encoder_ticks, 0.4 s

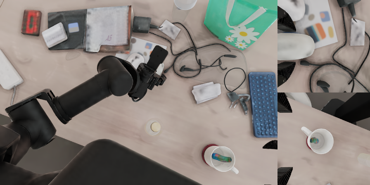R joints 21 -123 38 -118 -17 -19 21, 180 -384 201, -11 33 -94, 96 29 -1, 105. L joints -13 17 -40 -93 55 52 44, 401 44 21, 45 -11 -88, -23 -97 0, 66. Camera 151 23 940, 16 6 -99, 34 -94 0
2283,644,2481,700,1853,1827,2286,105,1901,2237,1596,995,2677,2635,2550,66

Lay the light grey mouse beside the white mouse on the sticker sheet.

2283,644,2481,700,1853,1827,2286,105,1902,2240,1596,993,2678,2635,2549,67
